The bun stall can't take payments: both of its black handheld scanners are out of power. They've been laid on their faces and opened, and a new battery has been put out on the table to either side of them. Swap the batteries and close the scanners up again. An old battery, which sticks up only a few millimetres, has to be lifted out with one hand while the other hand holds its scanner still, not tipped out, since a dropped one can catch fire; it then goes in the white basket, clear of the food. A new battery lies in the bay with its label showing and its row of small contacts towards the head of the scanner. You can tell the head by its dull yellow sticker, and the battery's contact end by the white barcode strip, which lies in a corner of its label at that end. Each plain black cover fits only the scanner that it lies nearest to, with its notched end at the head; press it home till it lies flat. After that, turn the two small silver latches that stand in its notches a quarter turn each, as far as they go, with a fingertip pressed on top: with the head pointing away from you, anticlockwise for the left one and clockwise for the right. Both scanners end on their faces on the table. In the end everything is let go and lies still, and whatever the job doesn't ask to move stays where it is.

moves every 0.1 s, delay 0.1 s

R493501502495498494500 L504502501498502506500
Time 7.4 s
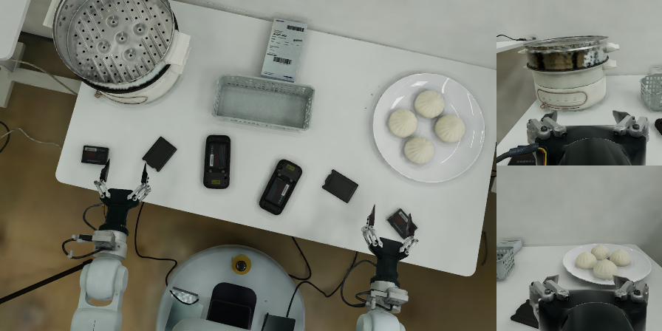C583 R588776262521530593597505476091e553730107 L422777295507531595599506491091e410734134

R486502503490495489500 L509503503495505513500
R480499506489493487500 L513500505495506515500e461498516
R481498506489492487500 L513498505495506515500e455497520
R479498507489491487500 L516501503494508515494
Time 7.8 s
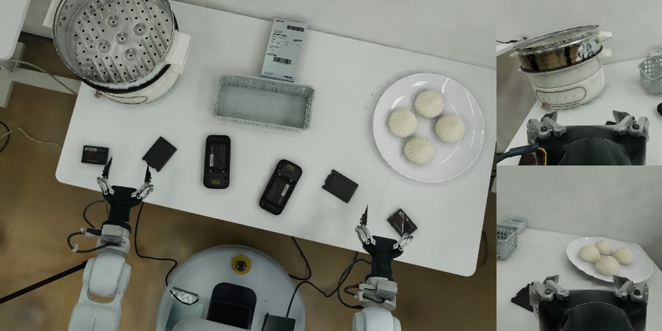C583 R583778263521540589598487483091e557729108 L423780295506539592596522485091e402734137

R480498507489491487500 L516500504495508514494
R480498507489491488500 L514500505495508514493
R480498507489491488500 L514501505495508514500e476502525
R481497507489490487500 L514500505495509514500e476502526
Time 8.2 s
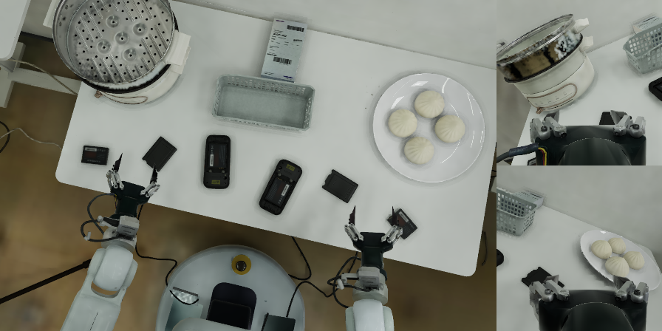C583 R576779264519552583595468498091e566728112 L428782296506548587587540472084e391734145

R480497508490489488500 L514500505495509514500
R480498508490488489500 L514500505495509513495
R480499507490488489500 L515500505495510513495
R481498507490487489500 L514500505495511513494
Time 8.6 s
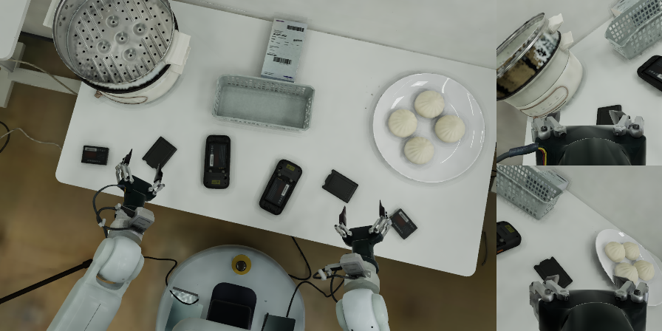C583 R569780266517561577587455517091e579726122 L432783297506557582572554457081e386736155

R482500505487488488500e629396624 L511501504494508511500
R493502499484486482495e607387636 L508500506495508512500e536519507
R508506492481486477495e575385633 L511500506495509511500
R520508488480486475500e552382629 L511500506495510511500
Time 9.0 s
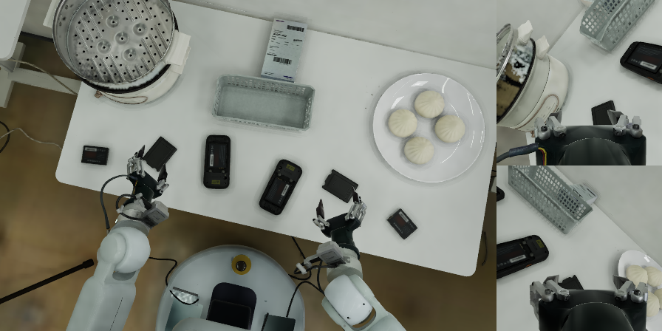C583 R551779272505566575582454534089e605711148 L437785298506565576554562443077e400744156

R528508488479485472500e534371635 L512501505495511512500e502509524
R534507488478483470500e519367632 L512502505494511512494e501508525
R540506489478482468500e504360632 L513503505494511511494
R544503493478479466500e489357627 L512501506495512511493
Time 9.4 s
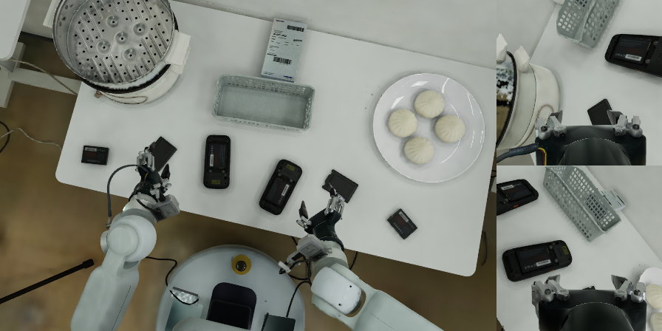C583 R539781272498573568572454552087e613696175 L440786299505572569534564431074e400747165

R548501497479478465500e475357620 L512502504494512511500e498505527
R551497502481476465500e464361608 L512502505494512511495e508507524
R549493507483476467500e454371593 L514502505495512510500
R541490513486476471500e448387575 L512502505495513510500
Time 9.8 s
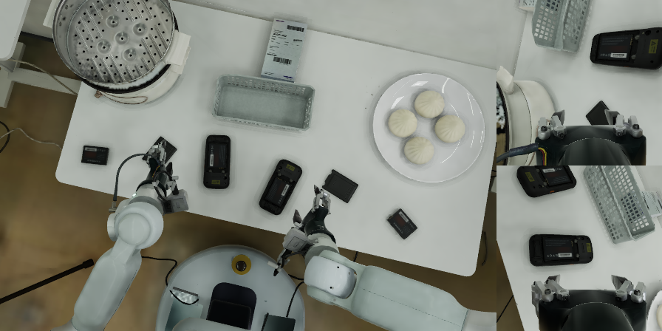C583 R535785268497585553549455574087e609673202 L444788300504579561511561421067e398749177

R524487518489478478500e446413557 L511503505494514510500e508505524
R501489519493481488500 L511502506494513510500e513506523
R484497510492482494500 L512503505494512508500
R485500507492483494500e453466528 L511502505495514509493
